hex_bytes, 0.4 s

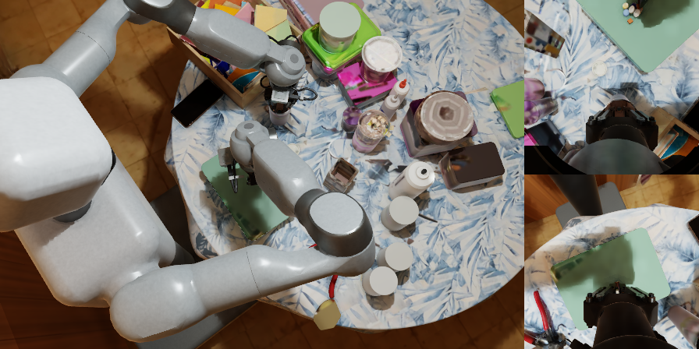R -28 1317 364, -1 100 0, -20 0 98, 9. L 51 1336 580, 0 100 -1, -99 0 15, 22. Camera 1393, 0 96 27, 100 0 0

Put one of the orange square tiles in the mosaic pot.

7F97FD76E7EC7F07F8F1C80A800578800800800C1E
